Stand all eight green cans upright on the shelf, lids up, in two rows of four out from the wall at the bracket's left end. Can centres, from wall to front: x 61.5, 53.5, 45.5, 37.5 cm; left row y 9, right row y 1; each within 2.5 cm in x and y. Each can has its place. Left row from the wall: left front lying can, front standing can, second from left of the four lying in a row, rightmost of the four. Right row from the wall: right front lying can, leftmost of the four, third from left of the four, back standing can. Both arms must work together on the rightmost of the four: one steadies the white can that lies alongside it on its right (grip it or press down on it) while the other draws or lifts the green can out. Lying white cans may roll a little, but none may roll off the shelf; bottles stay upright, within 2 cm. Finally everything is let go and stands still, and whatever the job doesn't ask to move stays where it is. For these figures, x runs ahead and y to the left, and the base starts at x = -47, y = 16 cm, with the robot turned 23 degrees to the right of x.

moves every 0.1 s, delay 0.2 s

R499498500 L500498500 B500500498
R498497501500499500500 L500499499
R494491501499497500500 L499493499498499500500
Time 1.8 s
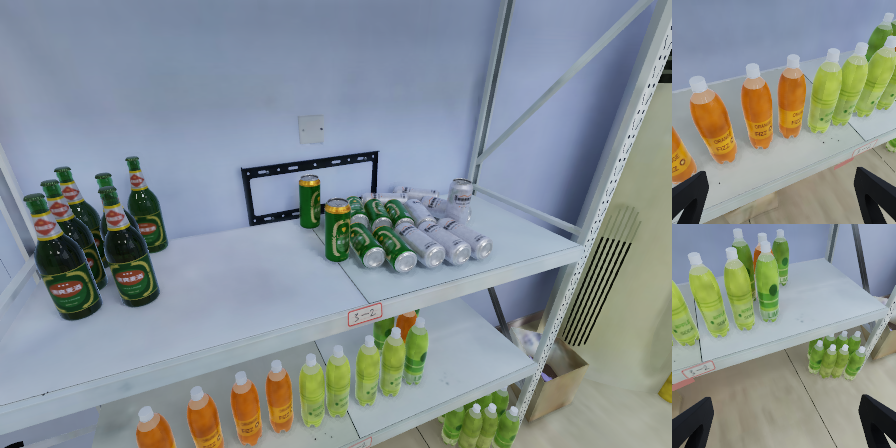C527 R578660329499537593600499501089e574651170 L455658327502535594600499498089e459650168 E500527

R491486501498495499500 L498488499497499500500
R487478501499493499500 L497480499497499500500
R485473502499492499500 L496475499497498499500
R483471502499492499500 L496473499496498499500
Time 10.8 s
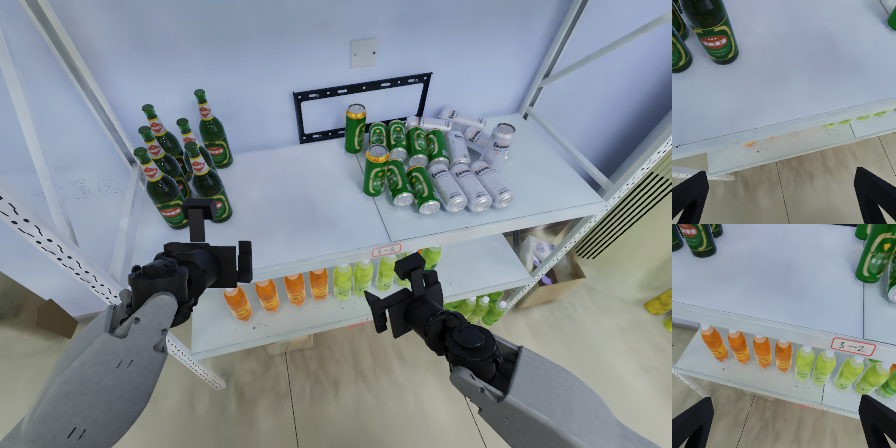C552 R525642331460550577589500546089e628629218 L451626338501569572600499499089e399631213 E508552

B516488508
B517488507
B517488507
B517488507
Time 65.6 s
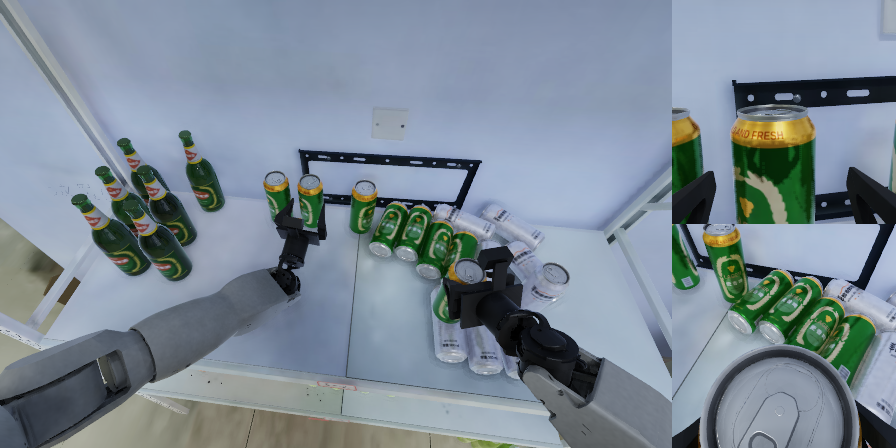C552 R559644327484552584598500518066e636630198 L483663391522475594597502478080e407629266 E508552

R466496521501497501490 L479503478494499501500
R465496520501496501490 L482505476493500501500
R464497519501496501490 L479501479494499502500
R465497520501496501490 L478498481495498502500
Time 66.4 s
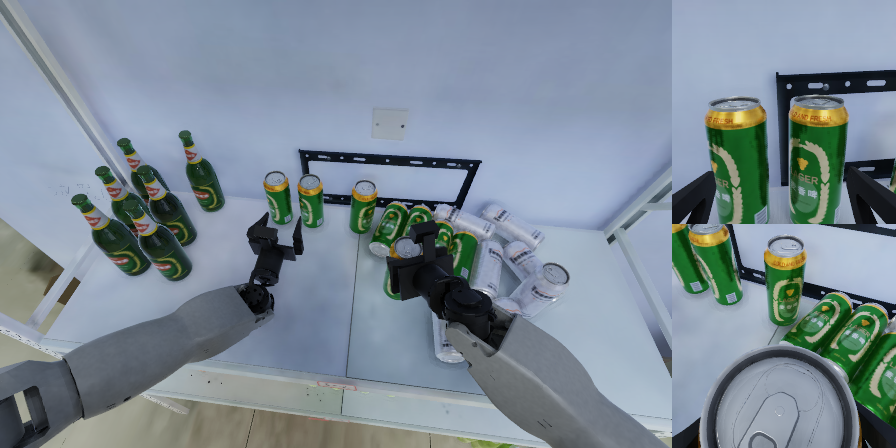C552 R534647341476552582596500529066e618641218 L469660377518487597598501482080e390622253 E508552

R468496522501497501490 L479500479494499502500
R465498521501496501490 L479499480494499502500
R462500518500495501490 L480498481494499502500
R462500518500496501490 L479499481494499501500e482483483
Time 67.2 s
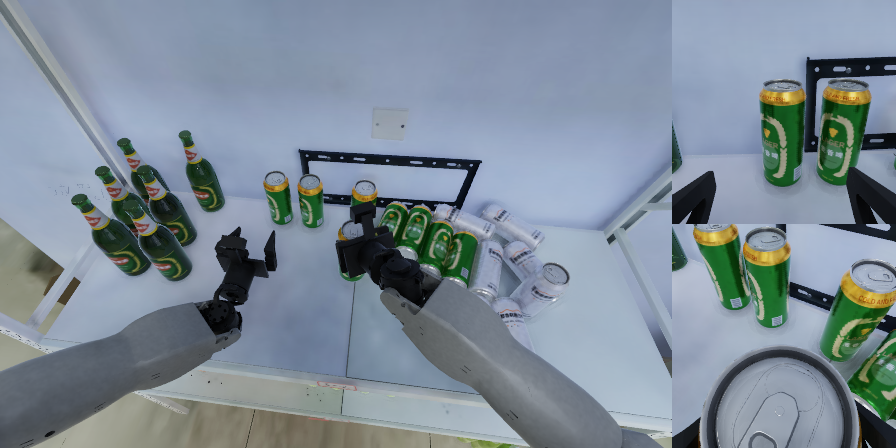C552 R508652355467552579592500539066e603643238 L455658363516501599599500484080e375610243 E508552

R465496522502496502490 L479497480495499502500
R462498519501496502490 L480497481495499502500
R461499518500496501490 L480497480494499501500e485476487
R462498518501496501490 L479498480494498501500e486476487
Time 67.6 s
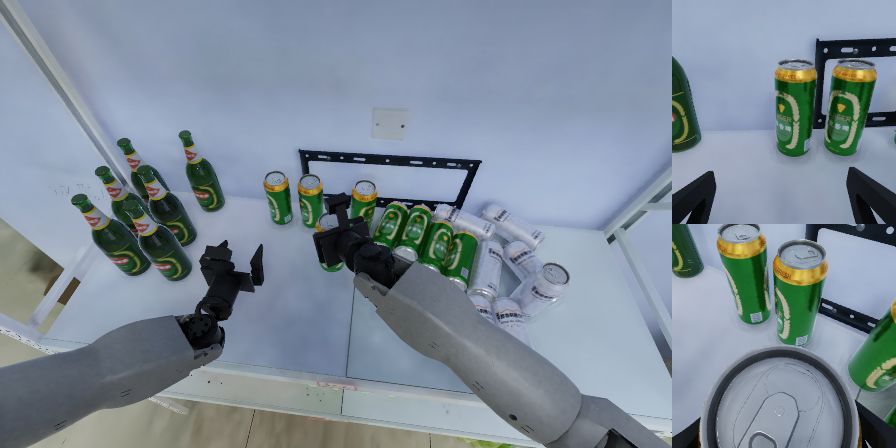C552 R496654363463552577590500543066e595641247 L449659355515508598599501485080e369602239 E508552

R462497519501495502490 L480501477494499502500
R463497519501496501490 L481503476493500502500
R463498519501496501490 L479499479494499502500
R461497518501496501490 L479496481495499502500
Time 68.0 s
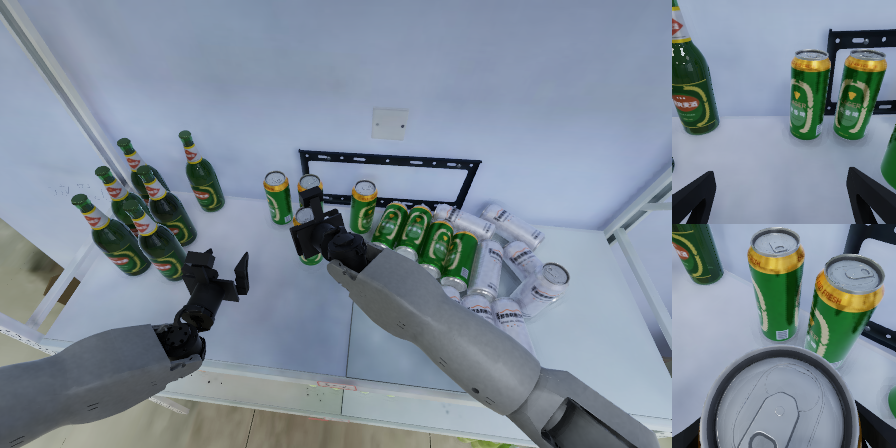C552 R483657369459552575588501548066e585639255 L442658348513516598599500486080e364593235 E508552

R461497518501496502490 L483496484496499501500
R464498519501496501490 L486498486496499501500
R476496512501498502490 L492498492
R482498512501499501490 L495498495
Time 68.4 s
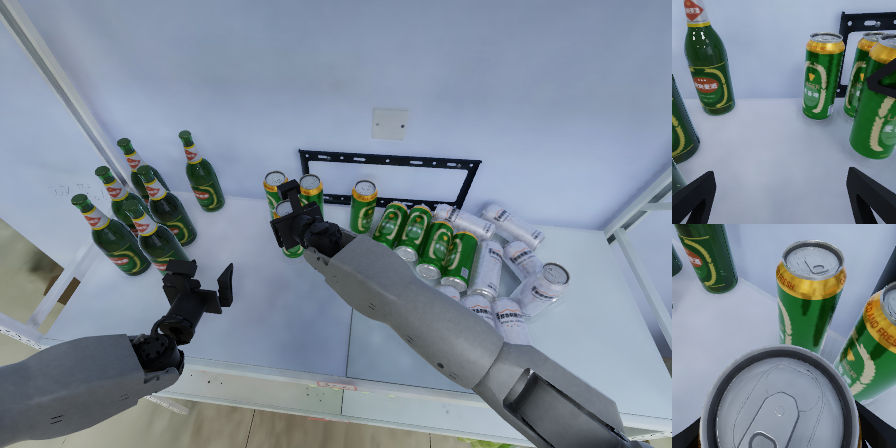C552 R471660376455552573585500552066e575636263 L435658342512522597599501488080e359583234 E508552

R483502513 L496499496
R486503512500499500490 L497499496
R486500510 L498500497
R487499509 L498499499
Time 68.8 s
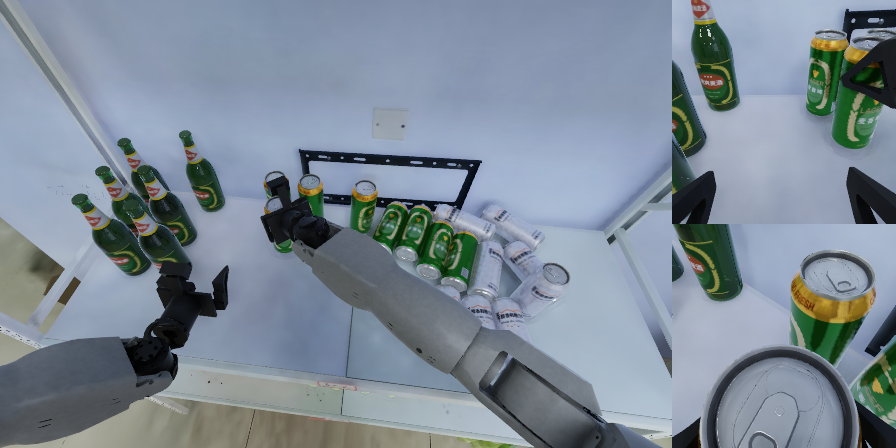C552 R465663382454552572585500553066e569633267 L434657340511523597599501488080e358580234 E508552

R489500509
R491499506
R493499503
R493499502
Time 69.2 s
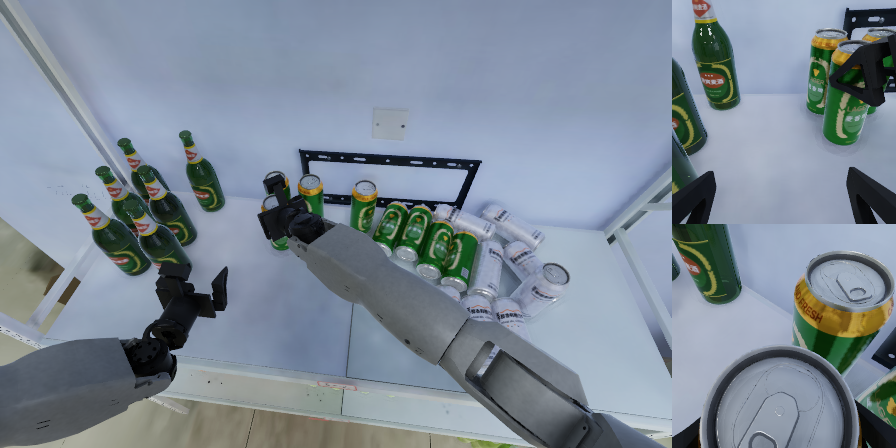C552 R463665385454552572584500554066e565632269 L433657340511523597599501488080e358580234 E508552

R493501502
R494502501
R495504499
R496503498
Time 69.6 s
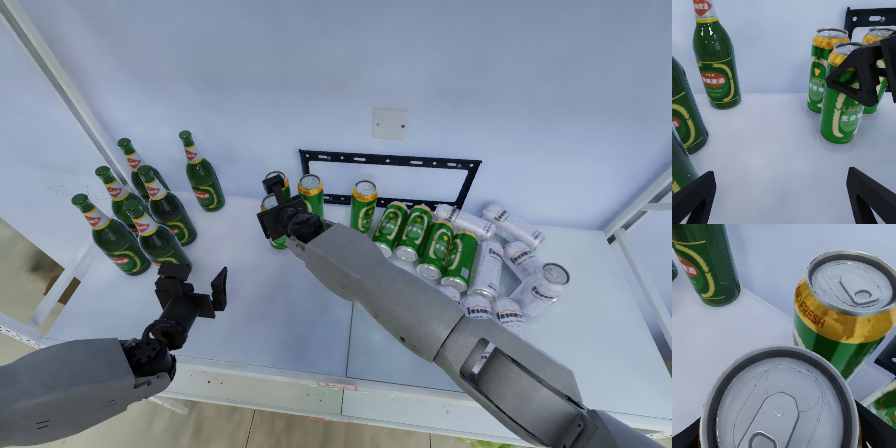C552 R462666387454551572584500554066e563631270 L433658340511524597599501488080e358579234 E508552

R497503497e501496502
R497503497
R499501498
R501502498
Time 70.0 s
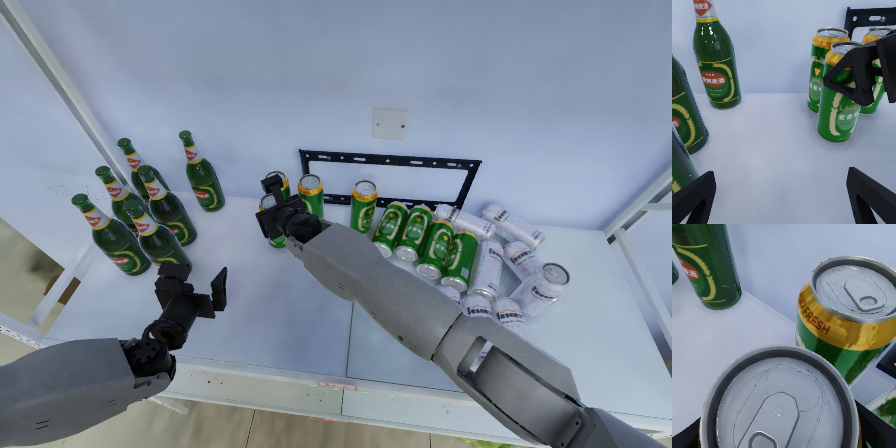C552 R461666387453550573584500554066e563631270 L433658340511524597599501488080e358579234 E508552

R501503498
R501502498
R501502499
R501502499
hold
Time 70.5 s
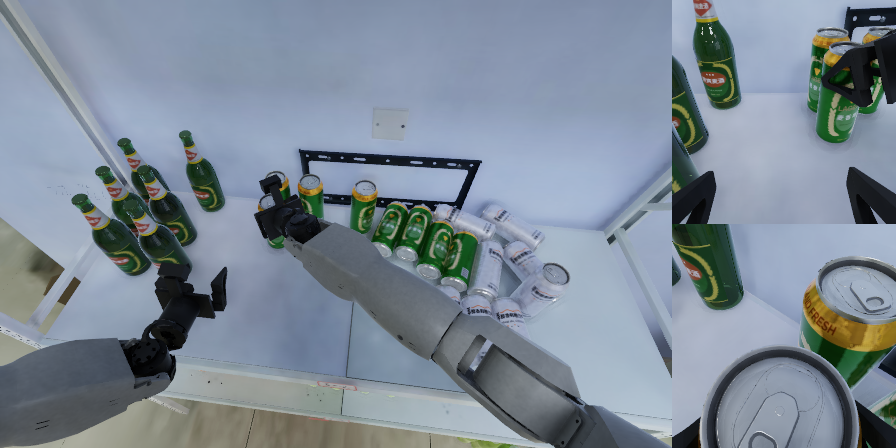C552 R460666387453550573584500554066e563630271 L433658340511524597599501488080e358579234 E508552

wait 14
R500498500
R500498500500500500515
R500498500500500501515
R500498500500500501514
R502498501
R501498501
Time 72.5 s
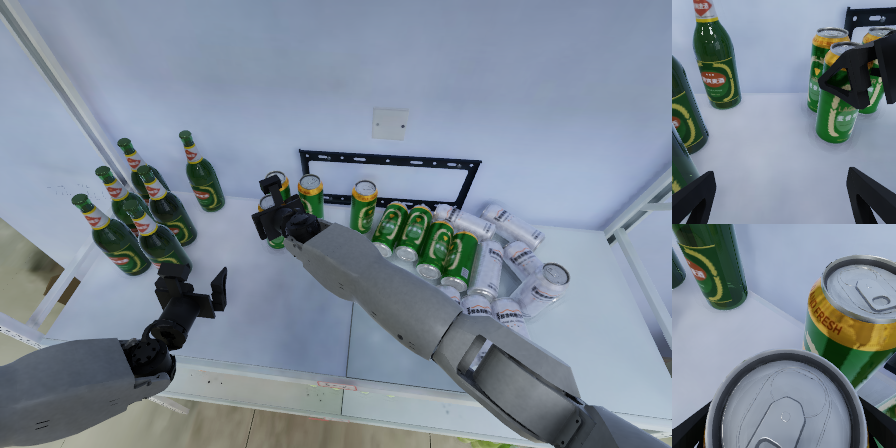C552 R460666386452550572583502555078e563630271 L433658340511524597599501488080e358579234 E508552

R500498501
R501498501
R508490490
R514483479
R520481473
R527488473
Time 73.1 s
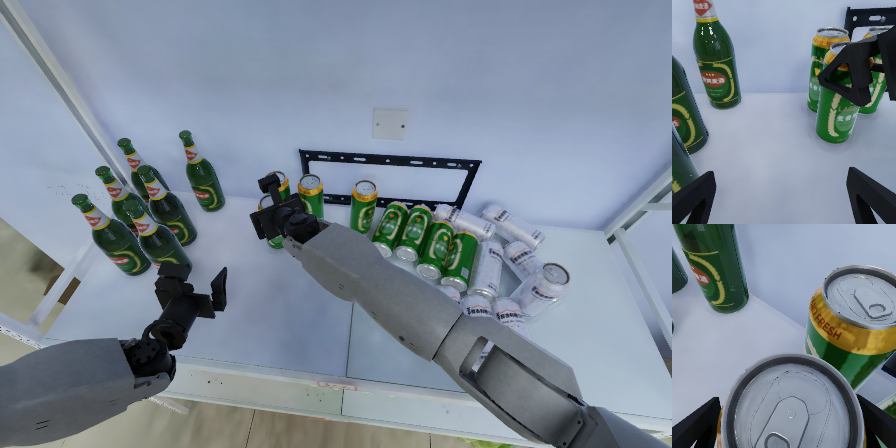C552 R460662384452549572584501555079e565631270 L433658340511524597599501488080e358579234 E508552

R533493479
R538495485499502499500
R542497493500504499500
R545500497500504499500
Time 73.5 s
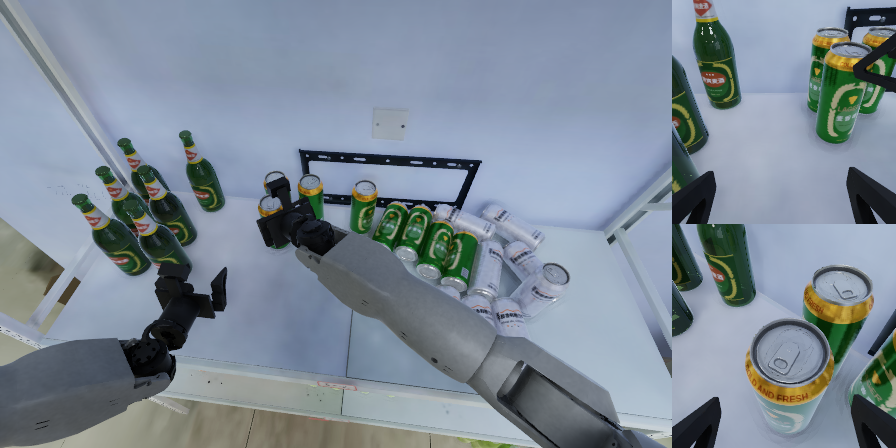C552 R468656375451549572583502555079e576635264 L433658340511524597599501488080e358579234 E508552

R544503498499503499500
R544503499499504499500e524505482
R544502500500504499500e522505481
R541502498500503499500
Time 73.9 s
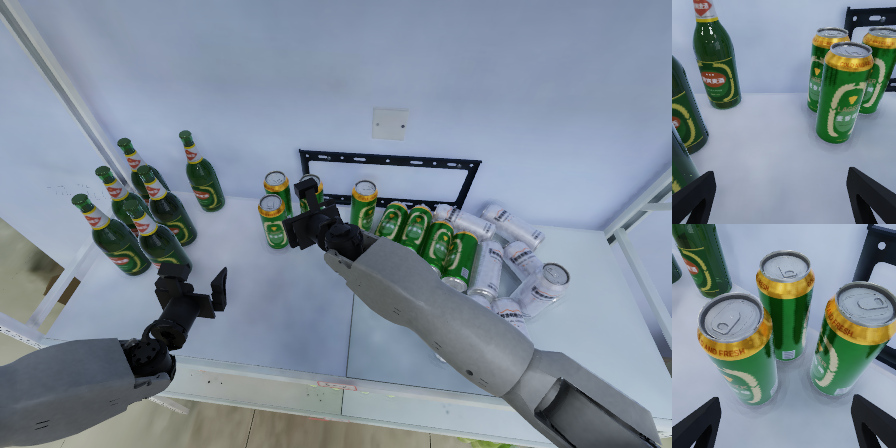C552 R483655374455549575586502551079e587636259 L433658340511524597599501488080e358579234 E508552

R540505498499502499500
R542503502499503499500
R544501508500504499500
R541501508500503500500
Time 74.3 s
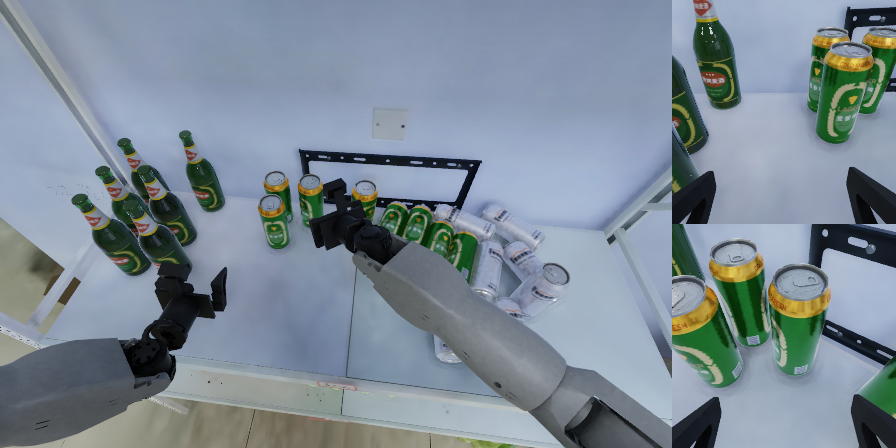C552 R498655374459549577588501547079e595638254 L433658340511524597599501488080e358579234 E508552

R538501510500503500500
R535501510e513497493
R527501508e509498494
R521503506500501499500
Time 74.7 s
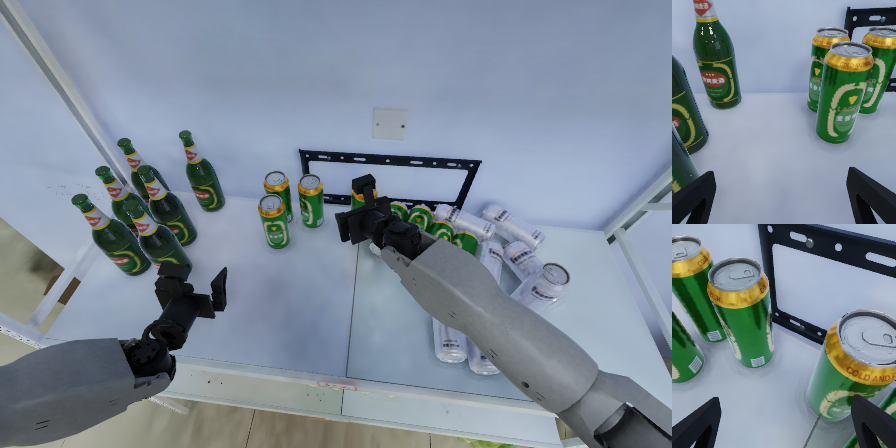C552 R512654378462548579590501543079e602636252 L433658340511524597599501488080e358579234 E508552

R517505504
R516503504499501499500
R515501504
R513500504
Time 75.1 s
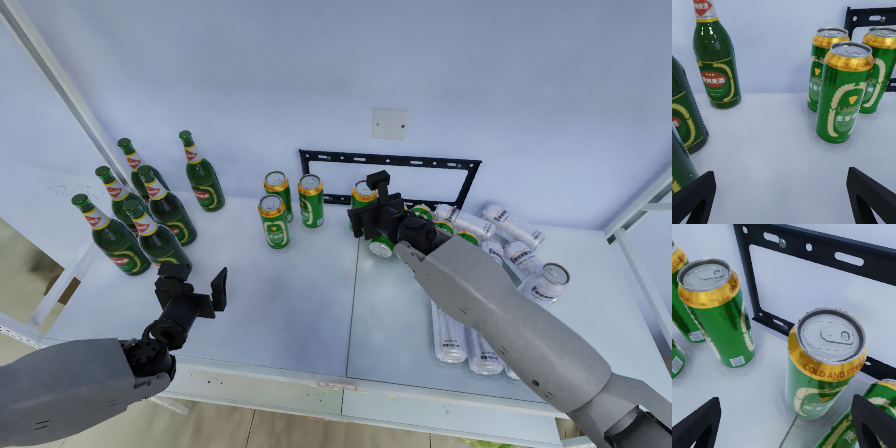C552 R519655380462548579591501542079e604636250 L433658340511524597599501488080e358579234 E508552

R511500504500501500500
R511501504
R511501504
R511501503
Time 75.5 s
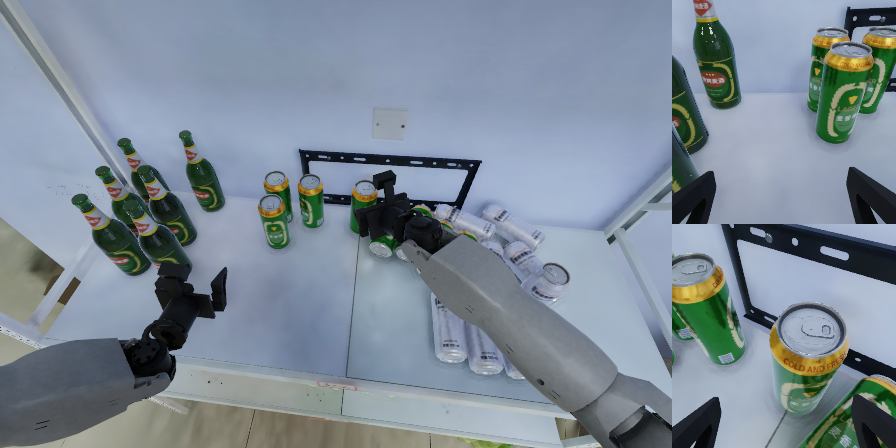C552 R522655381463548579591501541079e606636250 L433658340511524597599501488080e358579234 E508552

R509500502
R506499501
R504498501
R503499501
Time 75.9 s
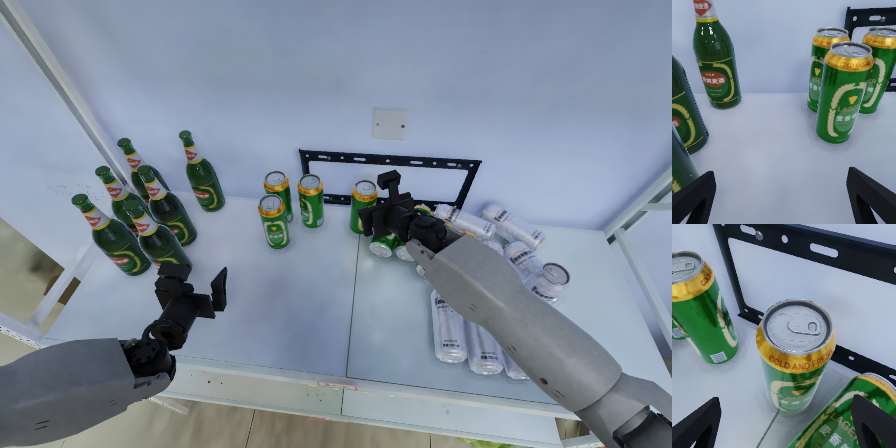C552 R524656382464549580591501541079e607635250 L433658340511524597599501488080e358579234 E508552

R503499501
R502498501
R501498500
hold
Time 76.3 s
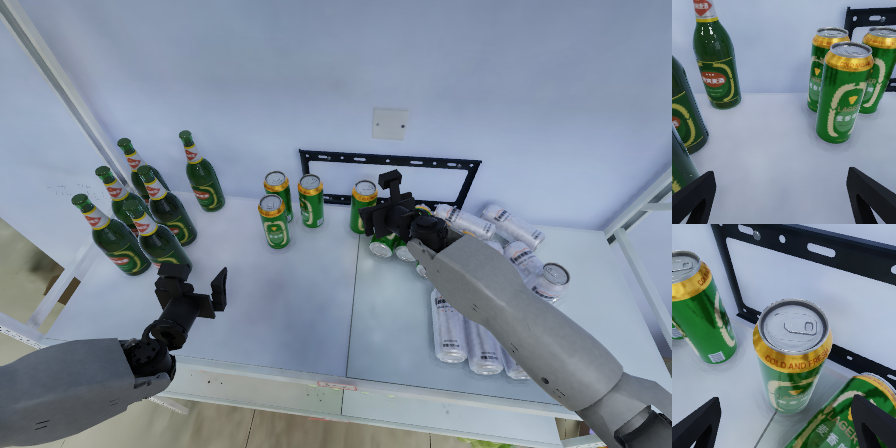C552 R525656382464549580591501541079e607635250 L433658340511524597599501488080e358579234 E508552

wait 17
R496505512500500499510 L501499499
R493511524500500499510
R495507521500501499507
R483501517
R480502515
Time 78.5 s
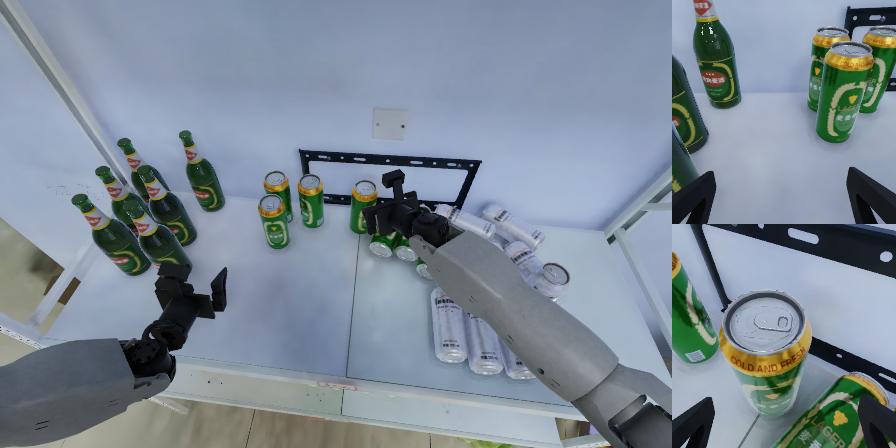C552 R528661387466550579592500539088e606634253 L433658339511524597599501488080e358579234 E508552

R483507516
R485503514
R486501512 L500498500
R486500510
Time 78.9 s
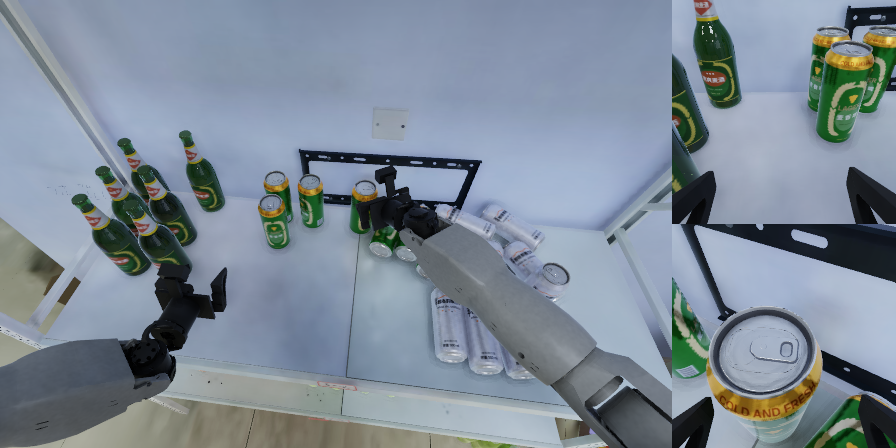C552 R525664393466550579592500540088e601633257 L433658339511524596599501488080e358579234 E508552

R486499507
R487499506
R488498505
R489499505
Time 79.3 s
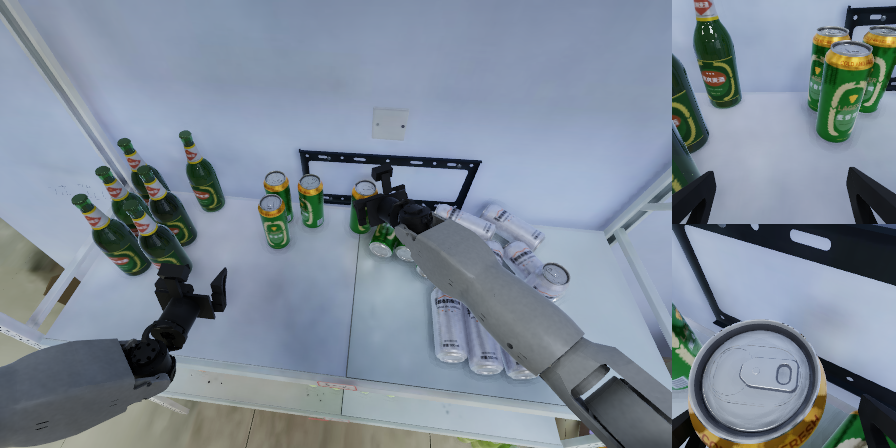C552 R523665397466550580592500540088e598633260 L433658339511524596599501488080e358579234 E508552

R488499506
R488498505
R489496502
R490495500
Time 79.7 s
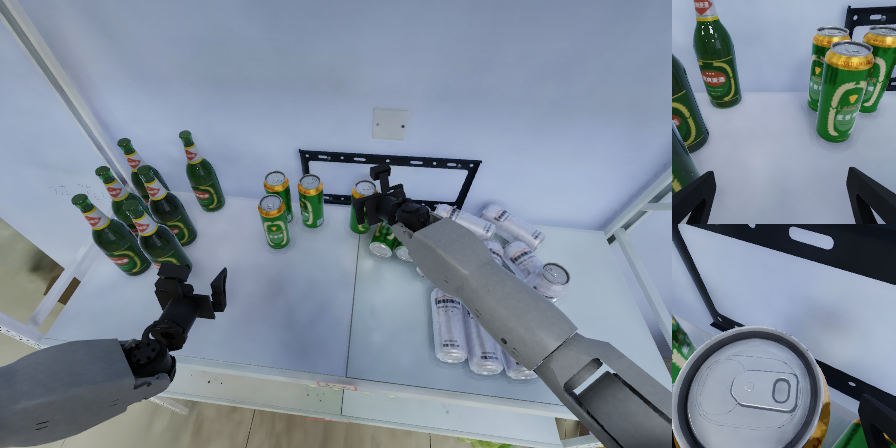C552 R523667399466550580592500539088e596632262 L433658339511524596599501488080e358579234 E508552

R491496499
R491496499 L500498500
R491496500
R493497500
R495497500
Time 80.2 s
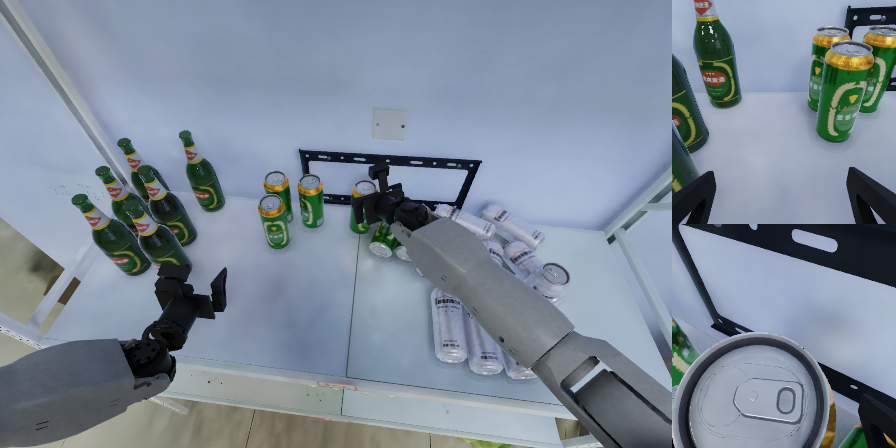C552 R522667399466550580592500540088e595632262 L433658339511524597599501488080e358579234 E508552

R498497500
R500498500
R500498500
hold
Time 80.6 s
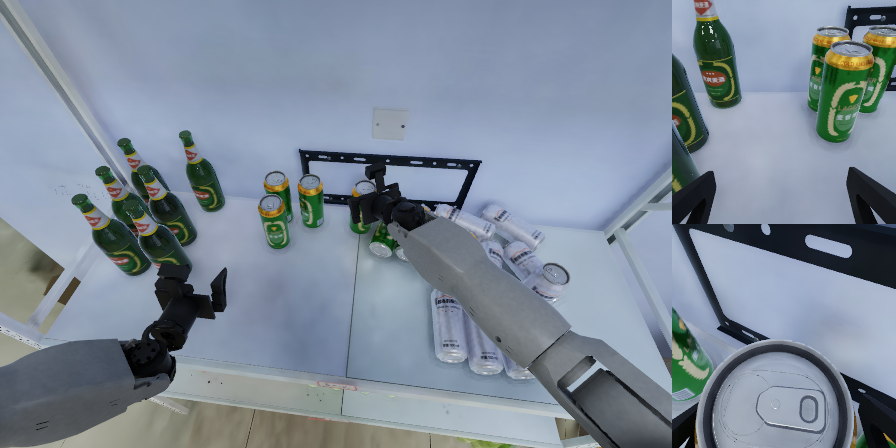C552 R520666399465549579592500540088e594632262 L433658339511524596599501488080e358579234 E508552

R501498500
R500498500
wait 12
R500498500500500500460
R500498500500500500460
R500499500500500500460
R500498500500500500460
R500498500500500500460
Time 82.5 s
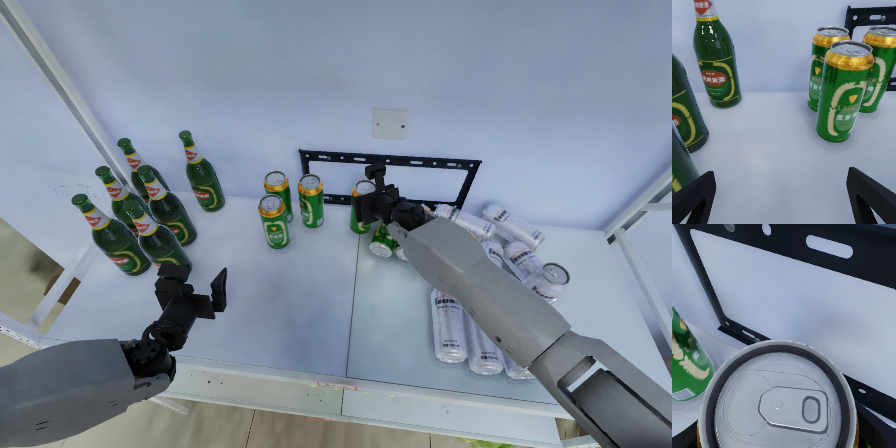C552 R520666399465549579591500540066e594632262 L433658339511524596599501488080e358579234 E508552

R500498500500500500460
R500488501
R498478501
R495462502
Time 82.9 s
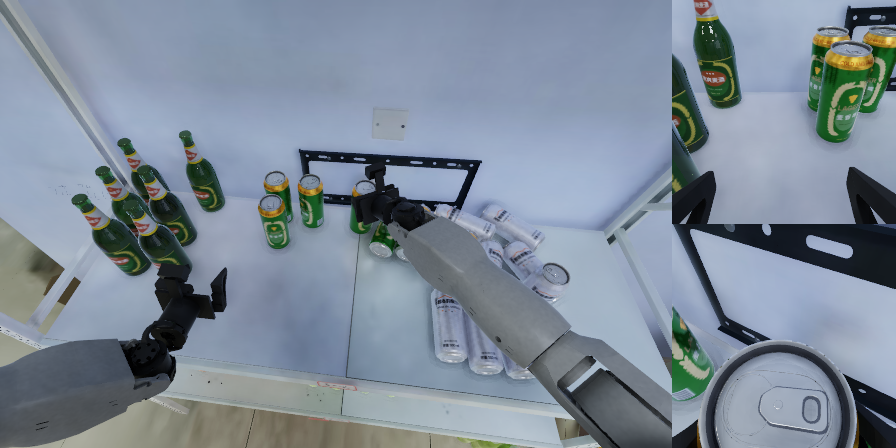C552 R520666399465550579591500540066e594632262 L433658339511524596599501488080e358579234 E508552

R495445506
R497438510504500501490
R499439513505500501490
R501460510504501501490
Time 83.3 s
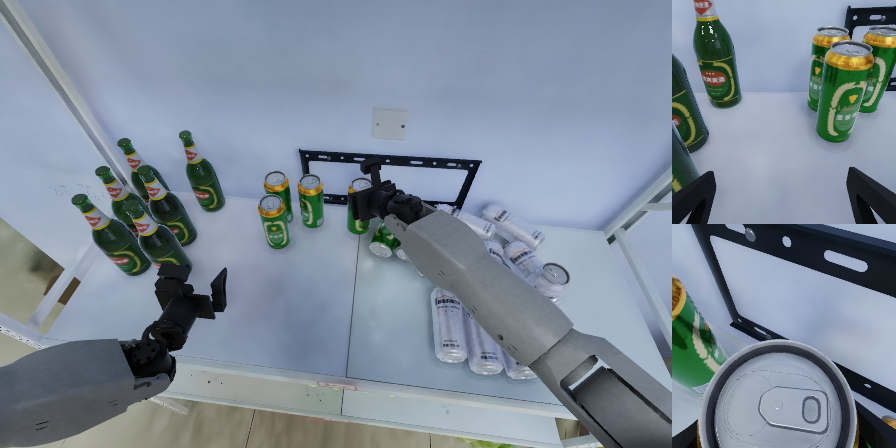C552 R517659397465554577591501541066e594631263 L433658339511524596599501488080e358579234 E508552

R502479506e498497502
R502490503
R500491502
R497487503
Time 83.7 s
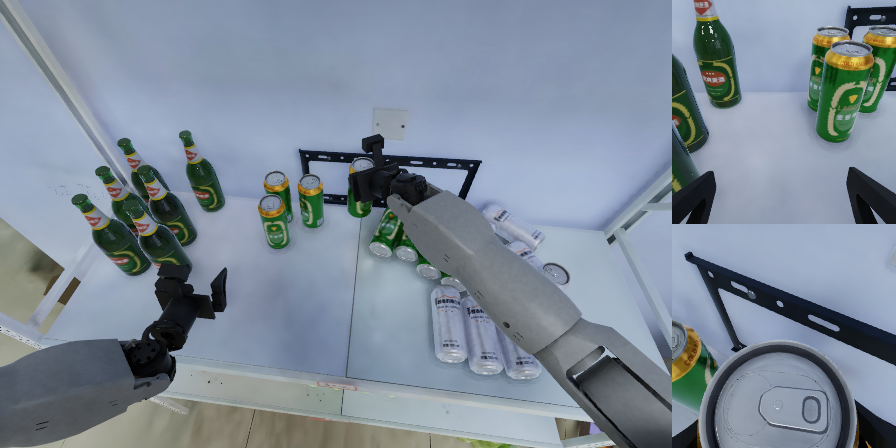C552 R518649400466552578591499540066e595629266 L433658339511524596599501488080e358579234 E508552

R497484504503499502490
R497485504
R499489503
R501494502
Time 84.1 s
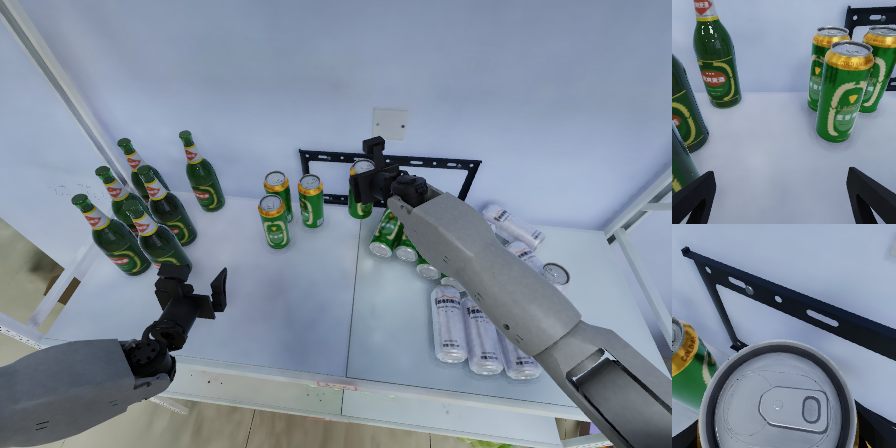C552 R518648399465552578591500541066e595630265 L433658339511524596599501488080e358579234 E508552

R500498500
hold
hold
hold
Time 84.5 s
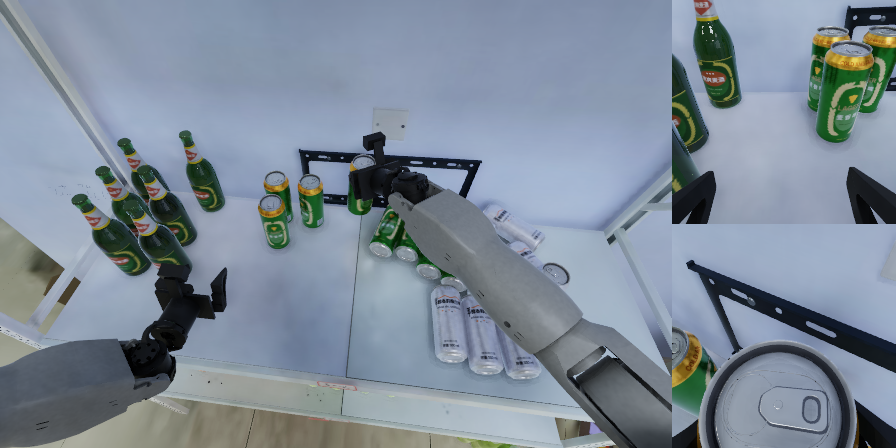C552 R518647400465550579591500541066e595630265 L433658339511524596599501488080e358580234 E508552

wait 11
R501498500
R504495486500501500490 L514501507495502500500
R508493472 L527503513492503500500
R511495462499501500490 L535503518491503500500
R520501463498502499490 L538498521492504499500
R524503465498503498490 L537500520491504500500
R522501464499503499490 L535500520491503500500
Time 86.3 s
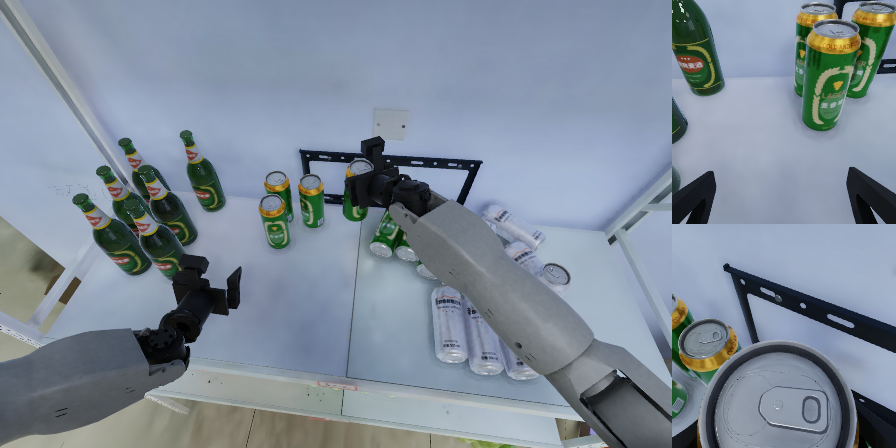C552 R516642389463549579591501542066e598633259 L441661343514535593599501485080e361586236 E508552

R518500463 L536500521492503500500
R516502461 L537500520492504499500e520533511
R517505461498501499490e526501472 L536501521491504500500e522533513
R519505463498502498490e526499472 L536503519491503500500
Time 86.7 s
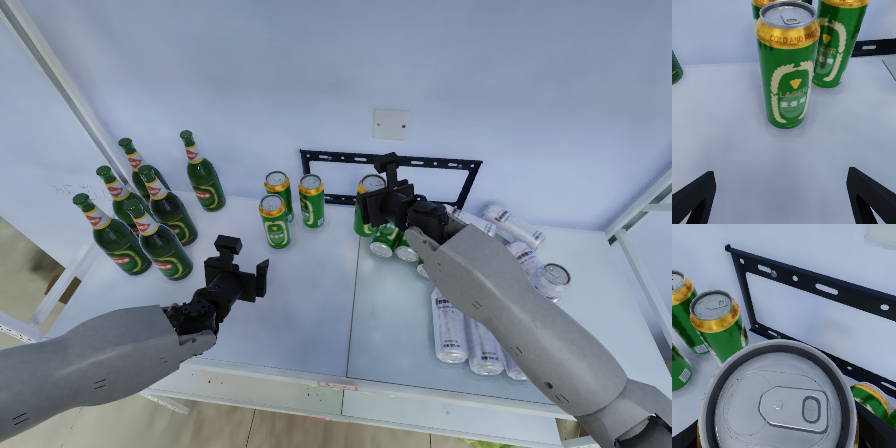C552 R521641376465549580592501539066e605637248 L455663349518547586598500479080e366596240 E508552

R519506464499502498490 L537504517490503500500
R519507464 L537500520491503499500
R517511462499502499490 L536499522491503500500
R518514462 L536499522492504500500
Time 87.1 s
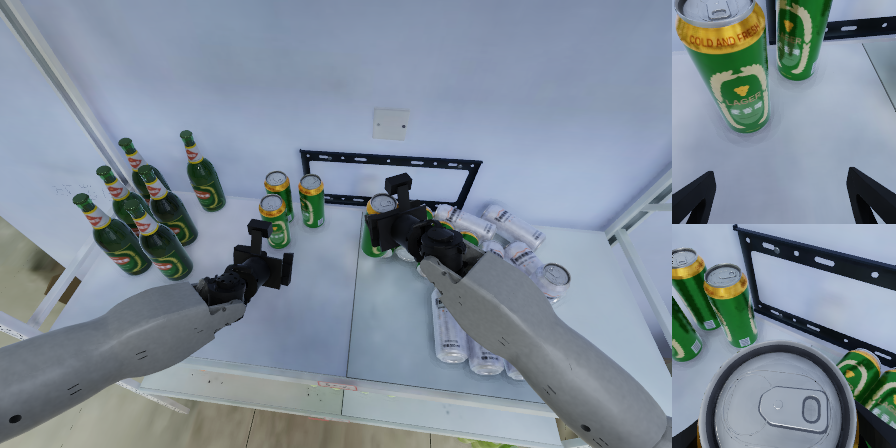C552 R526641362467549580593501538066e613638238 L468666355522559578597497475080e375608246 E508552

R518513464499503499490e524494469 L537499521492504500500
R518513464e525492470 L537500520491503500500e535524523
R519512464 L537500520490503500500e538523524
R518513464 L539501519490504499500
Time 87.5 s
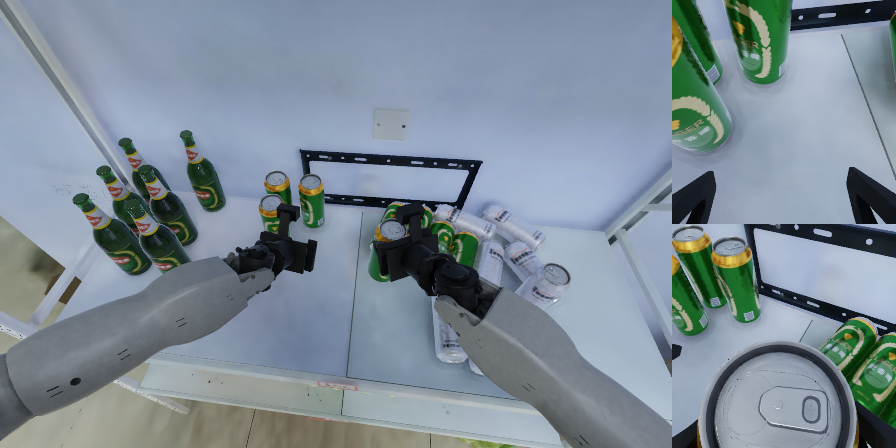C552 R530645348468550581593502536066e620638226 L481668362524569569596495471080e386617255 E508552

R518515463499502498490 L538500520490505499500
R518515464499503498490 L536499522490504500500
R517514463499502498490 L535498522490504501500
R517514463 L537497522489504500500
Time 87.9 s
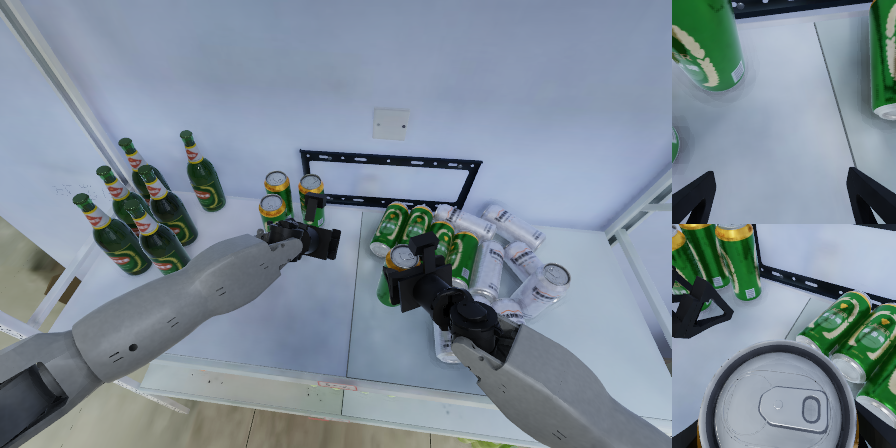C552 R534649335469550581594502534066e627636214 L494671368527578556594491467080e399624264 E508552

R518514464499502498490 L538499520488505500500e533489542
R518515465499502498490e514488465 L537498521489505500500e532483545
R511511477e507492476 L535497524488505501500e535480546
R506507489 L534494530488504502500e542480546
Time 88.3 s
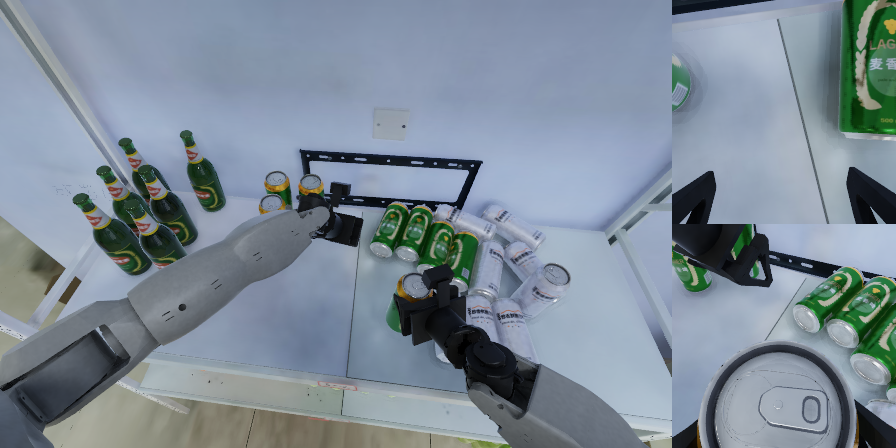C552 R539653322471549582595501532066e633633203 L508674373530586541592486464080e413625277 E508552

R503501498 L538492530488505501500
R504499500 L538492523489505500500
R504499500 L526492517492504500500e522464538
R504500500 L519492517494503501500e518460536
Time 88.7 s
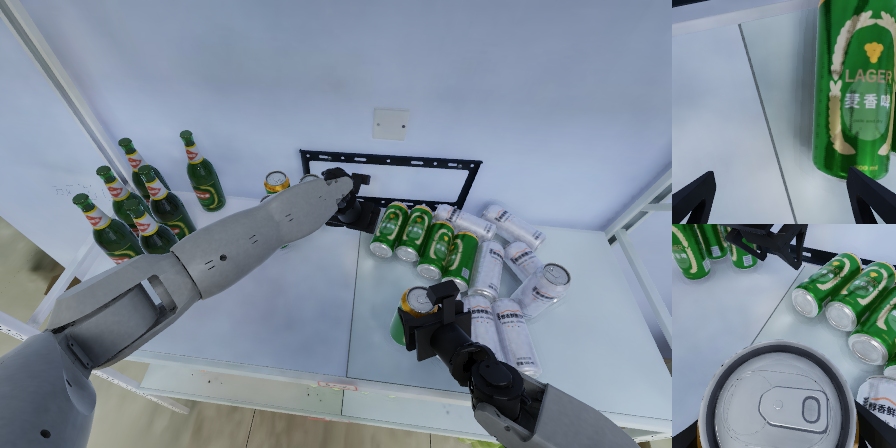C552 R540655317472550582595502532066e634632198 L519676381529593524590481462080e426618292 E508552

R504500500 L513491520495502501500
R503499500 L513489521496501501500e519462530
L514488516496501500500e518466525
L514487512498502500500
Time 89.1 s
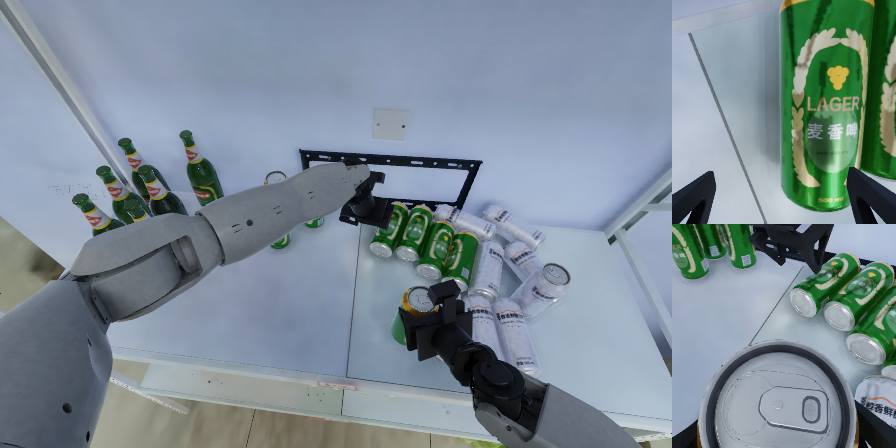C552 R541655318472550582595501532066e634631198 L526678384529595512589478460080e433607303 E508552

L510488511
L506494507499501500500e509480512
L506498504497501500500e510477513
L505496507497501501500
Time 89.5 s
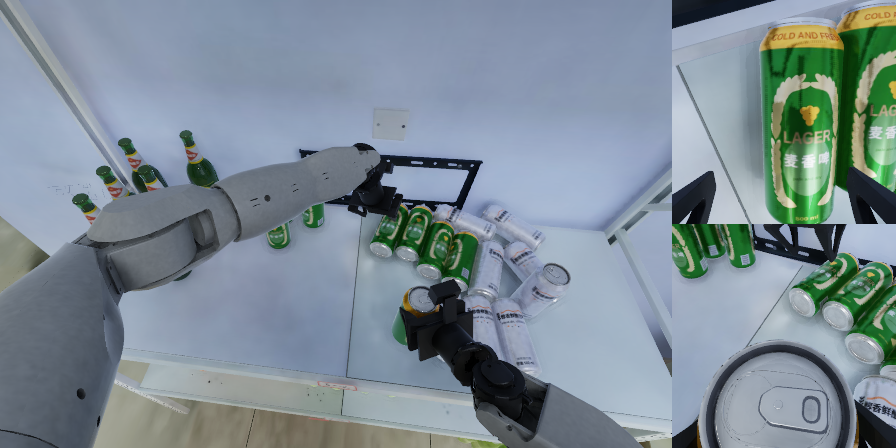C552 R541655318472551582595501532066e634631198 L531675387531595508588475459080e439599309 E508552

L507489513
L510488508499501499500
L506493503e507489506
L502496501
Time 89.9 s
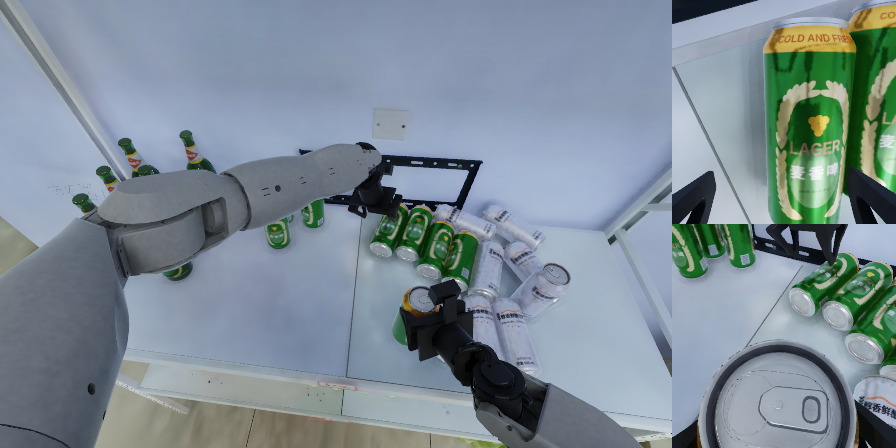C552 R541655318472551582595501532066e634631198 L532677389530595505588475460080e442594313 E508552

L501495502
L500496501
L499497501
L499497500
